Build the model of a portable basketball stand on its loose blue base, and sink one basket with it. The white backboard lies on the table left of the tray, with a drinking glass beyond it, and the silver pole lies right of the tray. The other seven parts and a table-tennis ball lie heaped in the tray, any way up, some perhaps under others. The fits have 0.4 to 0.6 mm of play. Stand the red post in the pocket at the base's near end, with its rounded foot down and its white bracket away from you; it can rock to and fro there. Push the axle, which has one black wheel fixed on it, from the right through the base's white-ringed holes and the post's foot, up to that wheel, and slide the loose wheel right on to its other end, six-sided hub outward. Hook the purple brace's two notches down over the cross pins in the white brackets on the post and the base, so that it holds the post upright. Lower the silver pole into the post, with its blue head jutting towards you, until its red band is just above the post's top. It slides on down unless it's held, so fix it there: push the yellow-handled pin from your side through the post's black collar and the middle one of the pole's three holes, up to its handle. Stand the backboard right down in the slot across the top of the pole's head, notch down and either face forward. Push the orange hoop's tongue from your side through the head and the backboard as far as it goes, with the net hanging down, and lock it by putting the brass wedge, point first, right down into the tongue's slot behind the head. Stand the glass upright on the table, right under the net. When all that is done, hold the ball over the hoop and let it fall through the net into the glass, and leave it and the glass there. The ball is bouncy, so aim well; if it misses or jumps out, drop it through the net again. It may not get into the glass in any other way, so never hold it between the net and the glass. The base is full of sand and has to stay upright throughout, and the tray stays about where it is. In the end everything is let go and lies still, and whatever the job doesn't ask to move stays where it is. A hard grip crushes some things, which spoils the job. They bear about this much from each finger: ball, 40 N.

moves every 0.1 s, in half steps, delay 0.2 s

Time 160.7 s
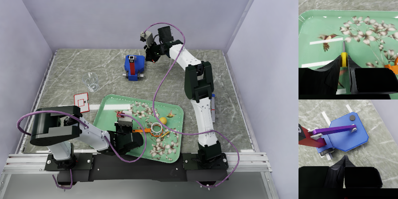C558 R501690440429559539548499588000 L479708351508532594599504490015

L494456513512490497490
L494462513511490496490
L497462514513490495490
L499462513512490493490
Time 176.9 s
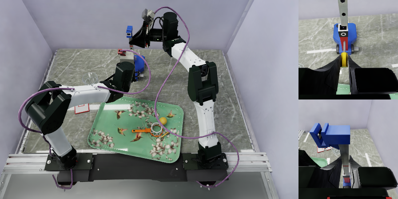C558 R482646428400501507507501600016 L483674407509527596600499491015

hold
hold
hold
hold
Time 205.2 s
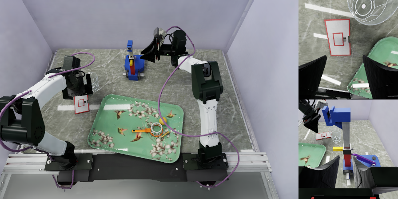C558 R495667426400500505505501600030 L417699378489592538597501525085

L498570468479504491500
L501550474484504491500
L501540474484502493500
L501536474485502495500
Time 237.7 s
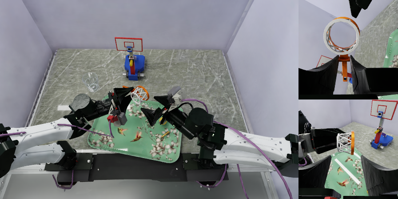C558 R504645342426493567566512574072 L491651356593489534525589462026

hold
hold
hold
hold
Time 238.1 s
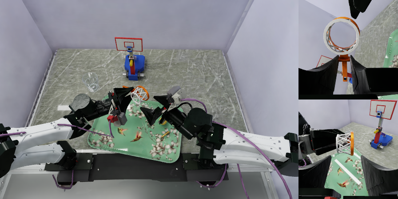C558 R504645342427493568567513573072 L491651356593489534525589462026

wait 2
R493494503503498501500
R486486508501496504500
R473484519
R461482526
R456480537
R455468539503498507500
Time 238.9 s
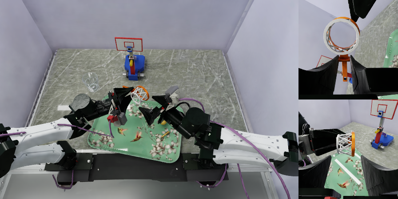C558 R502647343427494568567513573072 L491651356593489534525589462026

R461454532504498511500
R469446525505498513500
R481442516506498515500
R486446514505498513500
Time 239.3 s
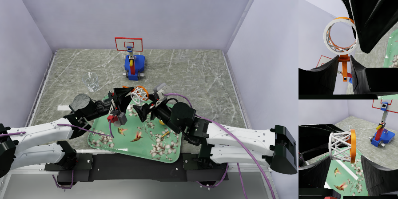C558 R496653349428501569569510572072 L491651356593489534525589462026

R491450510504498511500
R492454507504498511500
R494454507504498511500
R496454506504498511500
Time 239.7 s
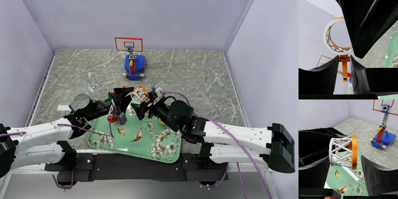C558 R494652350428500569568511572072 L491651356593489534525589462026

R496456506504498509500
R496456506504500509500
R495462504506500509500
R496480501
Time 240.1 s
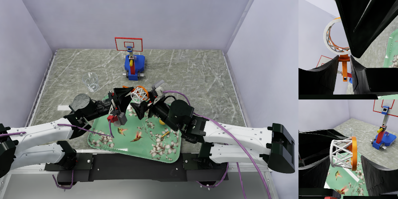C558 R494650351427498569568512572072 L491651356593489534525589462026

R498496501
hold
hold
hold
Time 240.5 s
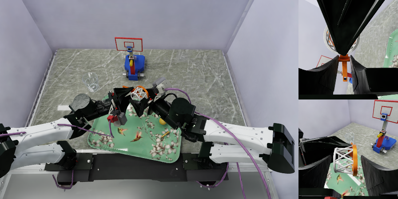C558 R493646351427495568567513573072 L491651356593489534525589462026

hold
R503502501
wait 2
R502502499499500498460
R502502499499500498460
R502502499499500498468
R502502499499500498489
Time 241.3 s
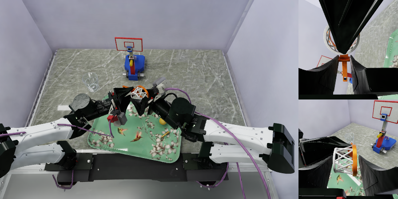C558 R493645351428494569568513572051 L491651356593488534525589462026

R501502497499498498489
R501502497499498498489
hold
hold
hold
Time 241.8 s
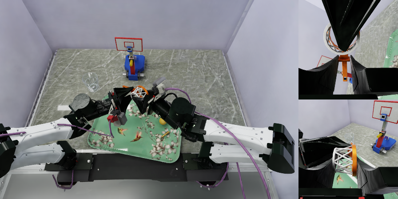C558 R493645351427494569568513573041 L491651356593488534525589462026

hold
hold
R500504500
R498504501
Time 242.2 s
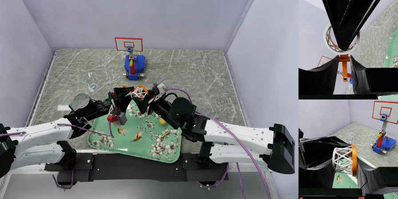C558 R494645351427494568567513573041 L491650356594488533525589462026

R498504501
R498504501
R498504501
R498504501
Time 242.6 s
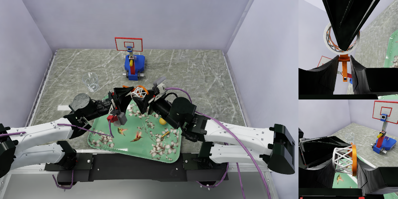C558 R494645351427494568567513573041 L491650356594488533525589462026

R500504500 L498504501
hold
R500504500 L498504501500498500514
R500504500 L498504501500498500514
R500504500 L498504501500500500513
R500494500 L499504498
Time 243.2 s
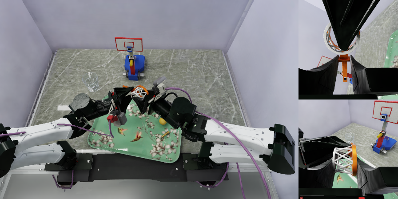C558 R494646351427495568567513573041 L491650356594488533525589462032

R500494500 L499504498
R501494502 L499504498
R501494502 L499504498
R498494501 L495508493499502503500
R501494502 L490512491497504503500
R501494502 L474518482495504504500
R501496502 L461522477496504506500
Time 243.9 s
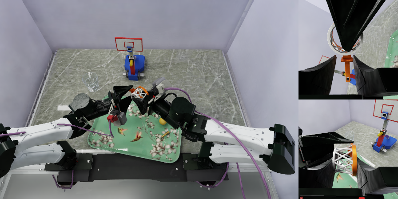C558 R494646351427496568567513573041 L491650356593488534525589462039

R501496502 L450522472495504504500
L449520475495502504500
L462524479493502505500
L476532484490504506500
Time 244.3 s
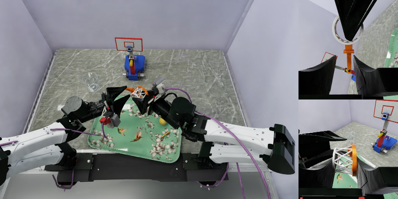C558 R493646351426496567566513574041 L484649354593485535527590465039

L493540488487506510500
L502544493485506510500
L506542493484506508500
L506538493486506508500
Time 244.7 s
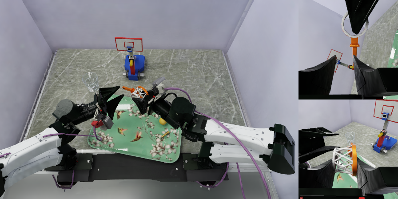C558 R493646351426496567566513574041 L479647353592483535529590468039

L504536494488504507500
L504534494488504507500
L505530496487504505500
L503520497491504504500
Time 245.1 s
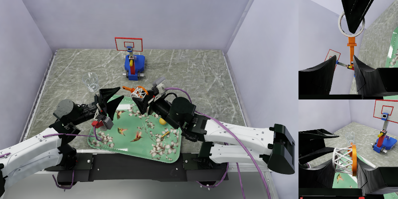C558 R493646351427495568567513573041 L479650352593485535527590466039

L503508497
L501504497
hold
hold
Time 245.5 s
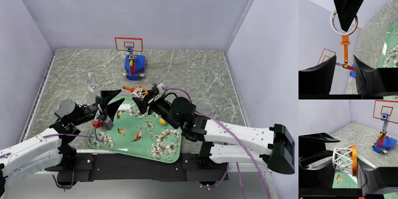C558 R493645351427495568567513573041 L480652352593488534525589462039

hold
hold
L498496501
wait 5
R499500509512506491490 L501510513484496504500
R499498520523510482490 L501520525469494510500
R495498536540518465490 L496514549447486512500
R491496549552522452490 L491494570432478512500
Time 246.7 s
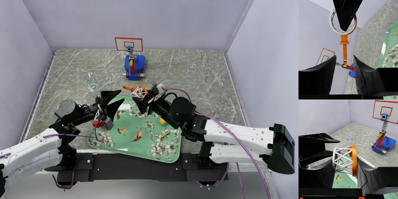C558 R493646352427495568568511573041 L479654352593490534524588460039

R484492558562526439490 L482464585420470510500
R479482562566526433490 L470460589410464507500
R475468561569526430490 L461462586405458505500
R477462561571526429490 L454468580403454504500
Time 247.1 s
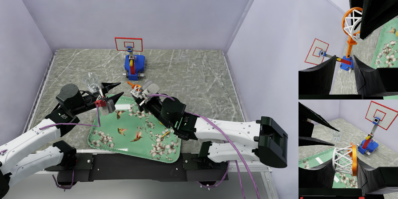C558 R491653360434501575571471564041 L478648365589508545526572436039

R477464561570524425490 L454476574404450501500
R477468561568524422490 L453484572403448499500
R475468561565524421490 L456498573407446498500
R474466564565524419490 L457506577409444497500
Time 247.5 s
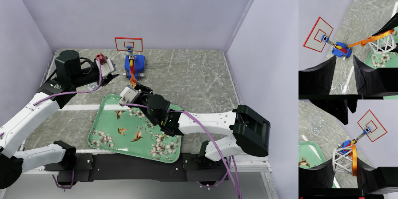C558 R487655368440502580559433545041 L473640378579526556541546421039

R474470564559522421490 L465510576422448498500
R474474564554522423490 L470508572433450498500
R479476562542520438490 L478506554454462499500
R482480559535516452490 L484500541470472499500
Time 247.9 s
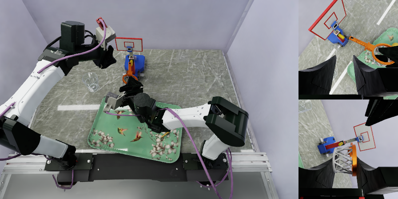C558 R482657376447503585525405519041 L468638393565548559562512422039

R492476544523512472490 L488496518485484500500
R497472536516508487490 L492488507494490500500
R500468522510506498490 L494486502
R497466514506504504490 L497482503
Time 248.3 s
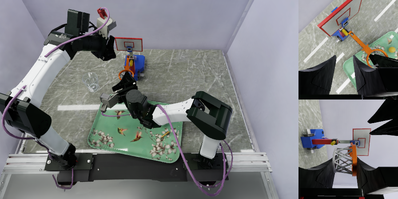C558 R479659384453504588500400504041 L466641400557558558571499430039

R497470510504502505490 L498480507
R497474510502502506490 L498478507
R497478508502502506490 L500482506
R497478508502502506490 L500492504
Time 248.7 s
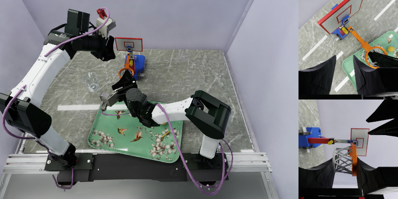C558 R479658385454503589498400502041 L466640399556559558572499431039

R498480507
R500490506
R501498504
hold
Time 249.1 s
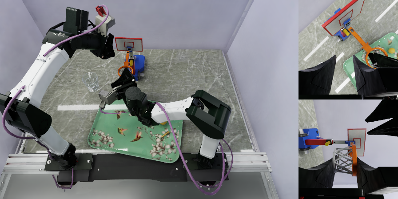C558 R478655386454500589500400500041 L465639400556558559573500432039

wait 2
R501502502
R502502506500500500490
R503502507
R501500508
R498502507
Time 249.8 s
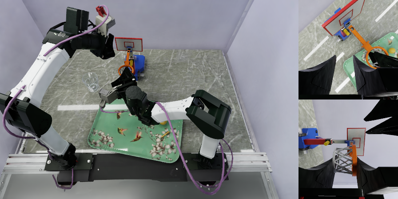C558 R479655387455500589500400500041 L465639400556558559573500432039

R497502503
R496504501
R496504501
R496504501
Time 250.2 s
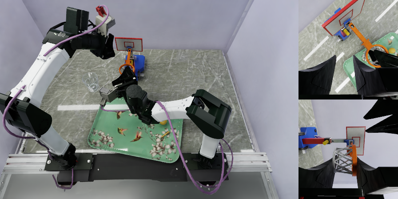C558 R480654388456500590501400500041 L465639400556558559573500432039

R496504501
R496504500
R496502500
R495500498
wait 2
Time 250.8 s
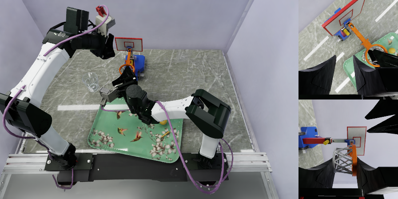C558 R480655388456500590500400500041 L465639400556558559573500432039

hold
hold
hold
R501500502
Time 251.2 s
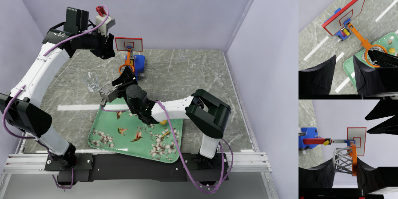C558 R479655388455500589500400500041 L465639400556558559573500432039

hold
R500500504
hold
hold
R501502504
R501504502
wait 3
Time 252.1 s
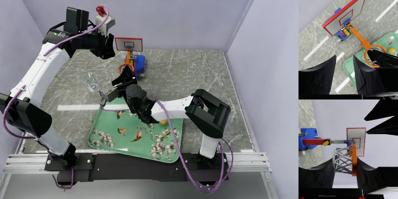C558 R479655388455500589501400500041 L465639400556558559573500432039

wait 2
R501498502
hold
R501498504
R500500504
R500500504
R500500504
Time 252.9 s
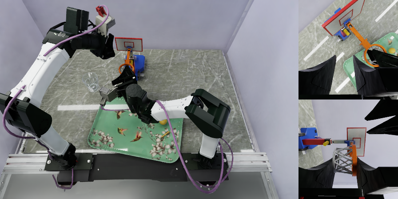C558 R479655389455500589500400500041 L465639400556558559573500432039

R500500504
R498500507
R498500507
R498500507
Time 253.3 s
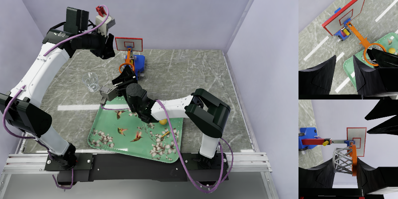C558 R480654390455500589500400500041 L465639400556558559573500432039

R498502505
R498502505
R497500503
R499500503
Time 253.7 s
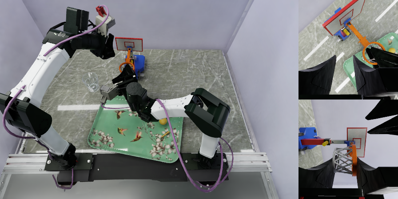C558 R480655391455500590500400500041 L465639400556558559573500432039

hold
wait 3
R499498503500500500509
R501498504
R500496506498500501500
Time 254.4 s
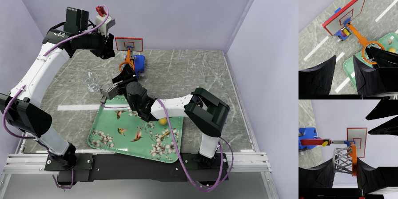C558 R479655391455500589500400500041 L465639400556558559573500432039

R501496508
R501494508497500503500
R501496508
R502496510
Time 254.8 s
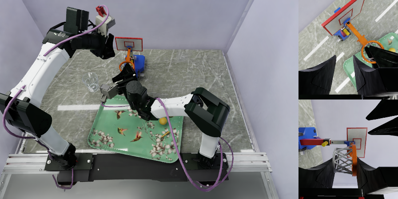C558 R480654392455501589500400501041 L465639400556558559573500432039

R501498513
R501498514
R500498515
R500498515
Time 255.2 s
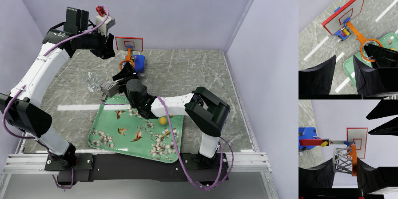C558 R480654394455501589500400501041 L465639400556558559573500432039

R500498515
R500498517
R500498517
R499498513
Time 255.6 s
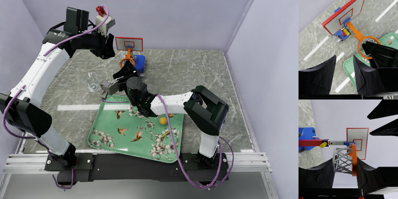C558 R480654396455501590500400501041 L465639400556558559573500432039

R500498511
R500498504
hold
hold
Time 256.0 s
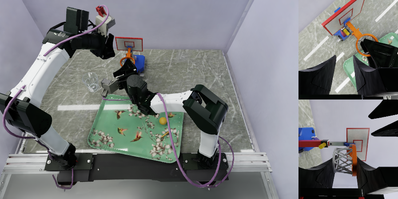C558 R480654398455501589500400502041 L465639400556558559573500432039

hold
R499500503
R500500506500500500500
R501500508
R501500508498500501500
R502500510
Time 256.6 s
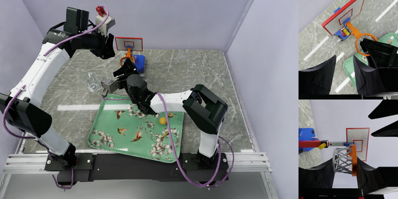C558 R480654399455501589501400502041 L465639400556558559573500432039

R500500511
R500500515
R500500517
R500500517
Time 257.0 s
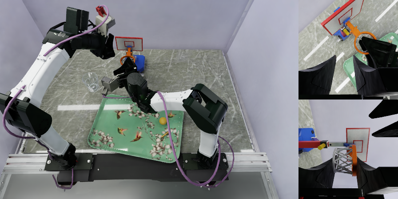C558 R480654401455502589501400502041 L465639400556558559573500432039

R500502517
R500502517
R500502517
R500502517
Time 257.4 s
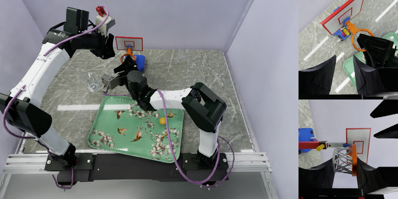C558 R480654403455502589501400503041 L466639400556558559573500432039

R502500516
R501502514
R501502513
R499502509
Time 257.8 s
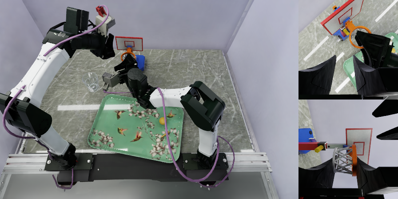C558 R480654406455502589502400503041 L466639400556558559573500432039

R500502506
R501502504
hold
hold
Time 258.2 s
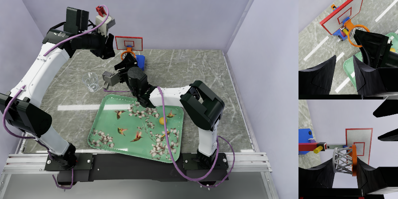C558 R480654407455502589502400503041 L466639400556558559573500432039

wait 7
R503502501502502499515
R503502501500502500515
R503502501500500500512
R496498495
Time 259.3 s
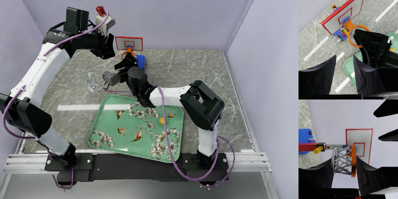C558 R481654408455502589502400503049 L466639400556558559573500432039

R495496493
R495496493
R499496487503500501500
R505494479
R517494461
R529494443
R537496425
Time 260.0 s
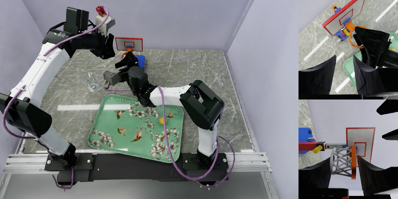C558 R481655408456502590502400503055 L466639400556558559573500432039

R539486420
R534482433504500505500
R529488448
R524494467
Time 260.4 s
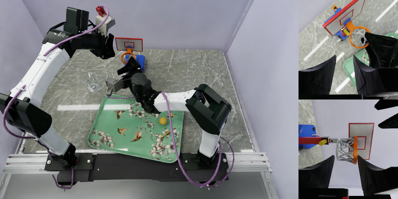C558 R485655398454503589501400503056 L466639400556558559573500432039

R520498479
R515498483
R513498484
R513498484
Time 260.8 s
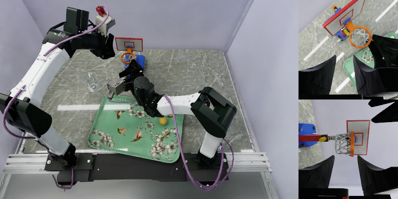C558 R486654396454502589501400503055 L466639400556558559573500432039

R513498484
R510496487
R506494493
R504496499
